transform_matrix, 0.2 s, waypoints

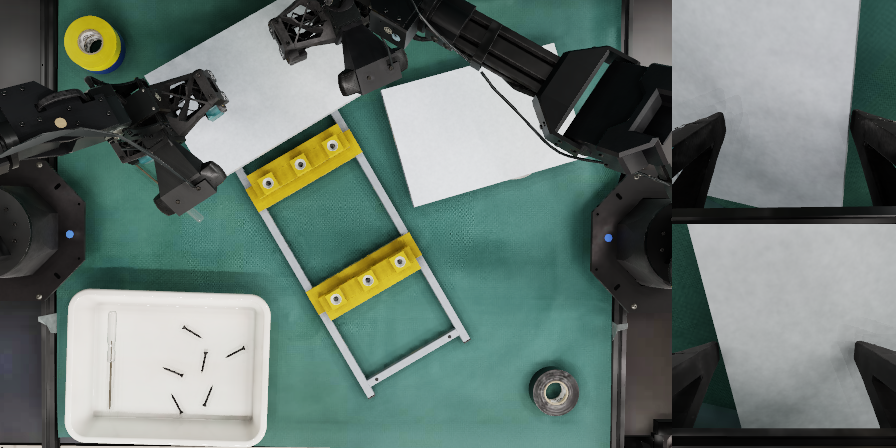R 274 36 63, -12 17 -98, -45 87 21, 70. L 161 205 79, 12 -20 -97, -51 83 -23, 70. Camera 33 20 884, -2 -2 -100, 2 -100 2
right matrix: -0.885 -0.449 -0.122 0.274 -0.464 0.868 0.175 0.036 0.028 0.212 -0.977 0.063; gripper: 0.070
left matrix: -0.851 -0.511 0.121 0.161 -0.525 0.827 -0.201 0.205 0.003 -0.235 -0.972 0.079; gripper: 0.070

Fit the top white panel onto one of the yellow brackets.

right matrix: -0.867 -0.481 -0.131 0.250 -0.498 0.841 0.209 0.057 0.010 0.246 -0.969 0.067
left matrix: -0.858 -0.496 0.130 0.164 -0.513 0.831 -0.215 0.199 -0.002 -0.251 -0.968 0.064
